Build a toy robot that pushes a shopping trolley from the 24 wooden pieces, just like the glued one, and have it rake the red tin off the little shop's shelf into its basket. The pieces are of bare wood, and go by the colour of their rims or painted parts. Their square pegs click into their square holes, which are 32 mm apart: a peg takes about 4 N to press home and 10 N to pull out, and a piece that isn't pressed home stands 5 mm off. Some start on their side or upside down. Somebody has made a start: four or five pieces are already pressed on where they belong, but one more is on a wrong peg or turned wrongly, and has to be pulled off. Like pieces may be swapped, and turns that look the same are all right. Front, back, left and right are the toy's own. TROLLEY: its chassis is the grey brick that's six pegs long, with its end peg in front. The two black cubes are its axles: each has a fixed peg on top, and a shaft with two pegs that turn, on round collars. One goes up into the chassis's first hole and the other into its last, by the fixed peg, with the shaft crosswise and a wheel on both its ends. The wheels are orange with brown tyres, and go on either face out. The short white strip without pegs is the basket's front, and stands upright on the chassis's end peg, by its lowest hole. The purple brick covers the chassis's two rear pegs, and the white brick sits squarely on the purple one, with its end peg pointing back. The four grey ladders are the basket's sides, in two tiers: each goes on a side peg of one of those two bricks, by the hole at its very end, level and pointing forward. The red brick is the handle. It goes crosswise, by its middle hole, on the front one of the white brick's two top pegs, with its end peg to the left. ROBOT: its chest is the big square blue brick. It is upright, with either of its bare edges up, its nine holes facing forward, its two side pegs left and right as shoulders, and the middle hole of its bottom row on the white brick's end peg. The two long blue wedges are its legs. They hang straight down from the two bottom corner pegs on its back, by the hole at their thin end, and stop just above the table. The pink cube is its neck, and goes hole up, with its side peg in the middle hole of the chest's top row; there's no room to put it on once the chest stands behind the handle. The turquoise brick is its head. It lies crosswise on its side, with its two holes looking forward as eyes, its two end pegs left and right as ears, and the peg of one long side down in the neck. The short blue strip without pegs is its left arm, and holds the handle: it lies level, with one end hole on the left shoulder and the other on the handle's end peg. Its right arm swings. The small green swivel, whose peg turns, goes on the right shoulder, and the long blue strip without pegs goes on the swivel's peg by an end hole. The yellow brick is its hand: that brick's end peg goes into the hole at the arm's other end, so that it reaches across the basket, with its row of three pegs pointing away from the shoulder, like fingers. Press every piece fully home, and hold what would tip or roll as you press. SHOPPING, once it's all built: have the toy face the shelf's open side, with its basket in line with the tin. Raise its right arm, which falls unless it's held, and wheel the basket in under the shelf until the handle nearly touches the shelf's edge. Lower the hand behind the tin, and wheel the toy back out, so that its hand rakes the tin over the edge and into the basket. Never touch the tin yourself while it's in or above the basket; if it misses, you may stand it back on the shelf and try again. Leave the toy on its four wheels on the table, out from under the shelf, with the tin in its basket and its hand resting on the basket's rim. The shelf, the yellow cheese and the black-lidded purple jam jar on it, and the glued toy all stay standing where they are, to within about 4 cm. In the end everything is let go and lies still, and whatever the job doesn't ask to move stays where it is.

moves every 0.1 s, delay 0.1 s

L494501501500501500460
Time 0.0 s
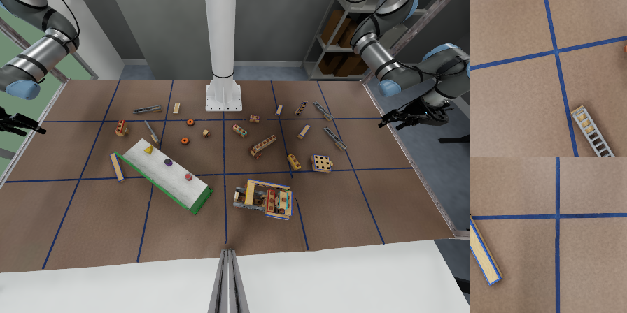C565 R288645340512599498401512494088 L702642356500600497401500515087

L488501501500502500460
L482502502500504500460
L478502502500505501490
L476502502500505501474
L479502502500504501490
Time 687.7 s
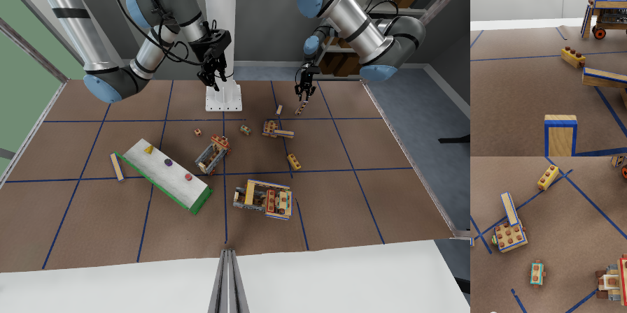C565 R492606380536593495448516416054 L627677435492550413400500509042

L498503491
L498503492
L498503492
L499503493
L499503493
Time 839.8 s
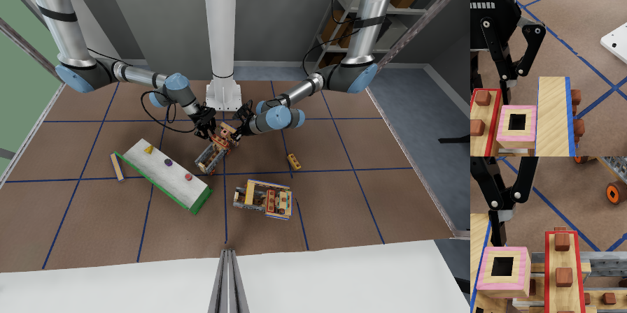C565 R480667353541586471443500418032 L506660357453582533557500582044

L498499497
L498499498
L499499498
L499498498
L499498499
L499498499
L499498499
L499498499
L500498499
L500498500
L500498500
L501499501
L502499502
L502499502
L502500503
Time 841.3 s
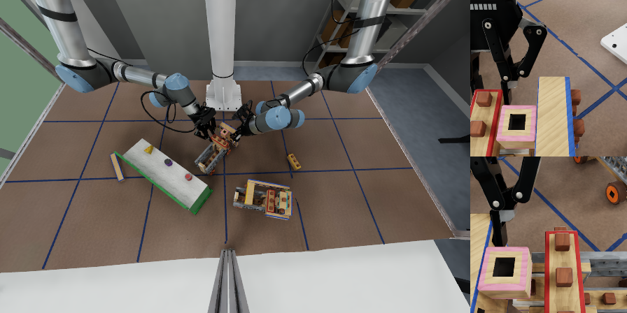C565 R480667353541586471443500418032 L506660357453582533557500582044

L502500503
L501500502
L501500502
hold
hold
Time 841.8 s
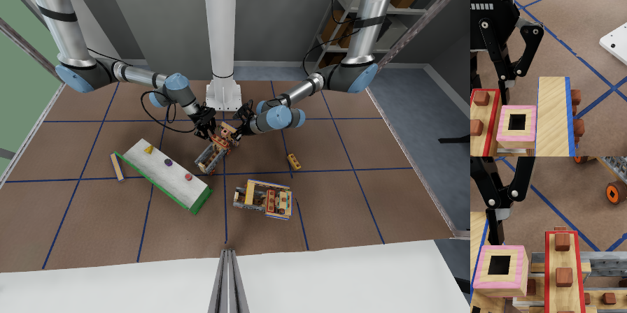C565 R480667353541586471443500418032 L507660358453582533557500582044

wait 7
L501500501
hold
L502500502
L502500503
L501500502
L501500503
L502500503
L502500503
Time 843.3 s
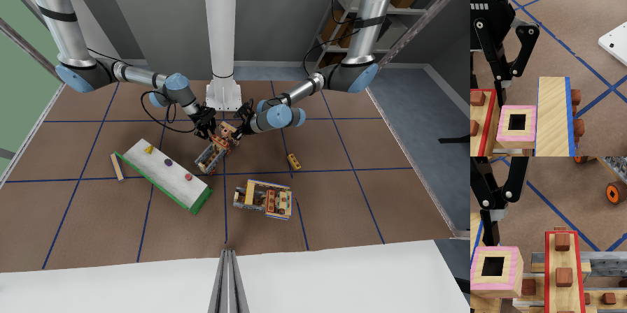C565 R480667353541586471443500418032 L507660359453582533557500582044

L502500503
L502500502
hold
hold
hold
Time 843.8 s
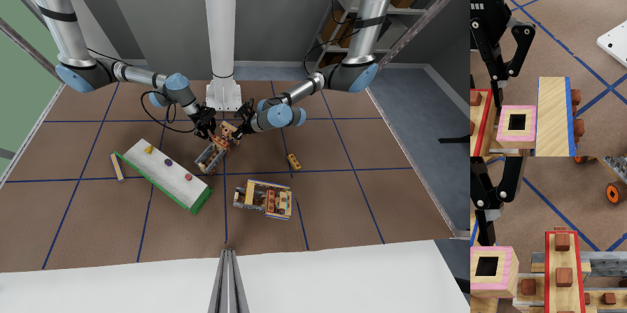C565 R480667353541586471443500418032 L508660359453582533557500582044

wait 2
L499500499
L498499499
L497499498
L497499498
L497499497
L497499497
L497499497
L498499497
L498499497
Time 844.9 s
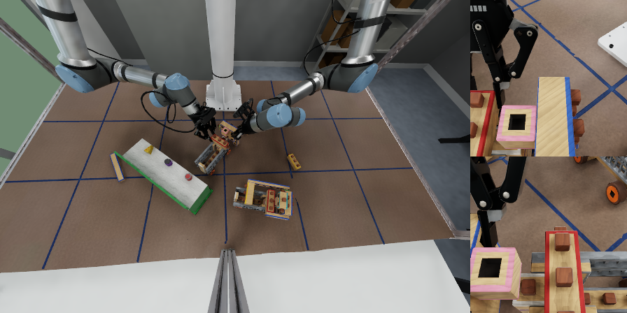C565 R480667353541586471443500418032 L507659359453582533557500582044

L498499497
L498498496500500501490
L498498497
L498498497
L499498498
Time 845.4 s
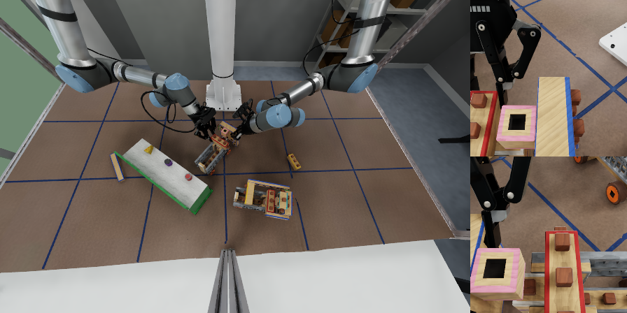C565 R480667353541586471443500418032 L507659358453582533557500582044

L499499499
hold
hold
hold
hold
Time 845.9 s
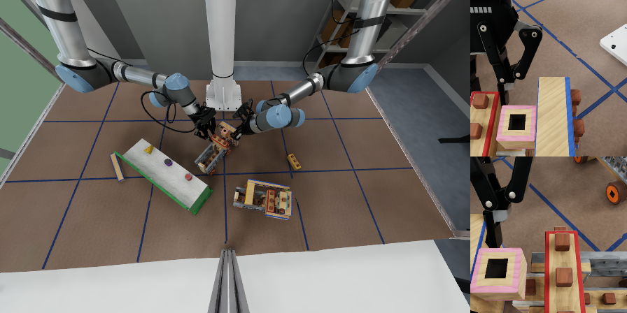C565 R480667353541586471443500418032 L506659358452582533557500582044

hold
hold
hold
hold
L500500499
L500499498
L500499498
hold
hold
hold
hold
L501501500
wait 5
L500501500
L500502501
hold
hold
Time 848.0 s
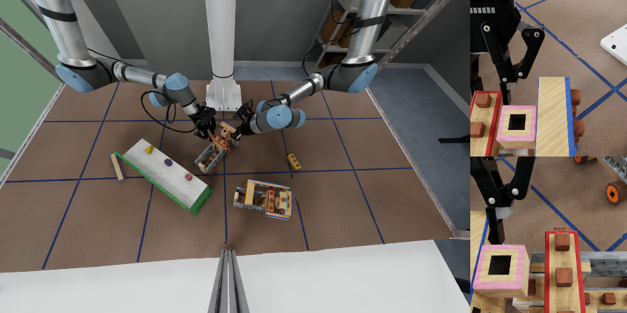C565 R480667353541586471443500418032 L506659357452582533557500582044

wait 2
L499500500
L499500499
L499500498
L498499497
L498499497
L497499497
L498499497
L498499497
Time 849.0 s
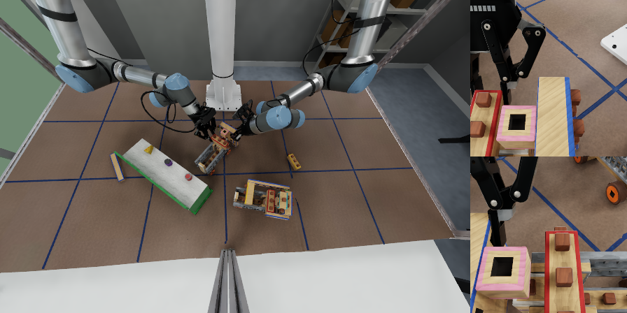C565 R480667353541586471443500418032 L506660357453582533557500582044

L498498497
L498498497
L498498498
L500500500
hold
L501500501
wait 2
L501499502
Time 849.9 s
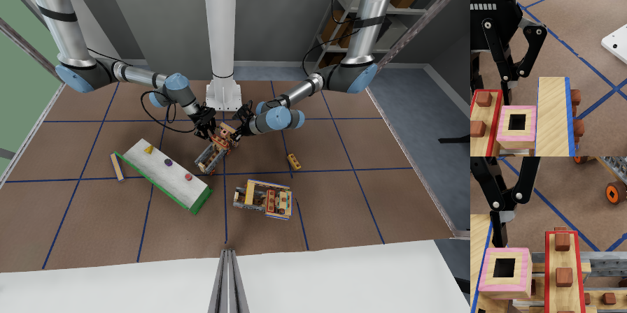C565 R480667353541586471443500418032 L506660357453582533557500582044

L501499502
L501499503
L502497502
L501495501
L501495500
L501496500
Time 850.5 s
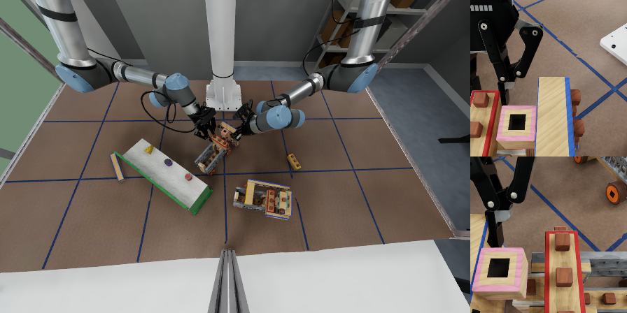C565 R480667353541586471443500418032 L506659358452582533557500582044

L501497499
L501497499
L501498499
L501498499
L501498499
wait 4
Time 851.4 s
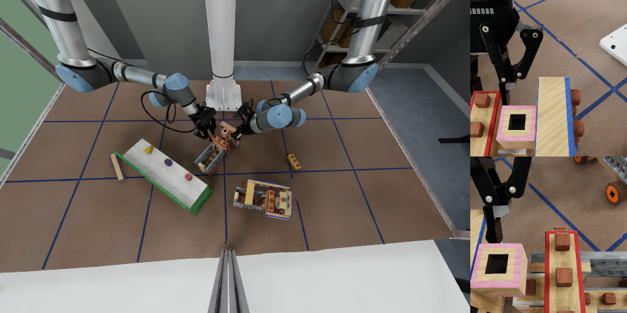C565 R480667353541586471443500418032 L506659358452582533557500582044

hold
hold
L499501500
L498501500
L497501500
L498501500
L498501500
L498501500
L498501500
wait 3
L499500499
hold
L499500498
L499500498
L499500498
L499500498
L499499498
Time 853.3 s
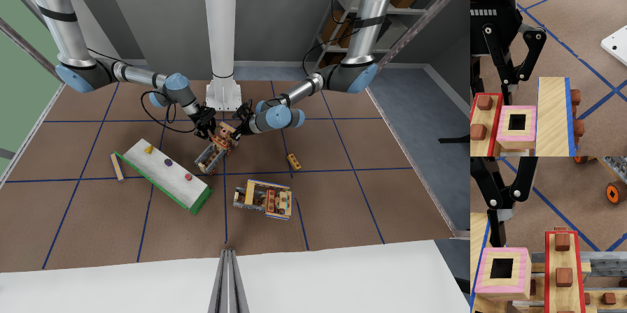C565 R480667353541586471443500418032 L505659357452582533557500582044

L499499497
L499499497
L500500500
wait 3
L501500502
L502500502
L503499503
L503499503
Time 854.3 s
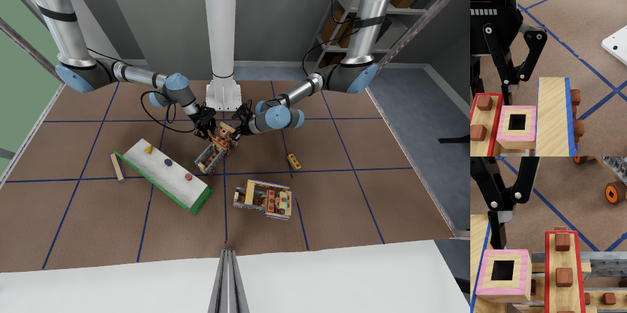C565 R480667352541586471443500418032 L505659357452582533557500582044

L503498502
L503497501
L503497500
L503498500
L502498500
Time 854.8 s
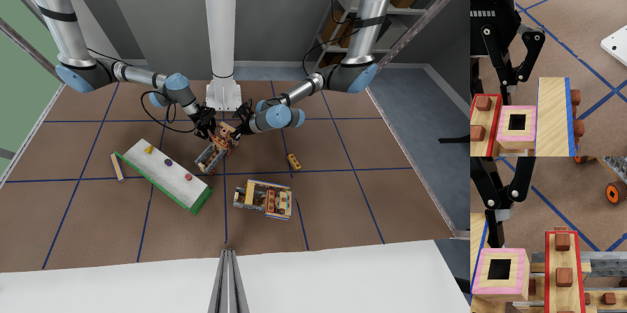C565 R480667353541586471443500418032 L506659358452582533557500582044

L502498499
L502498500
L502499500
L502499500
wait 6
L499500500
L498500500
hold
hold
hold
hold
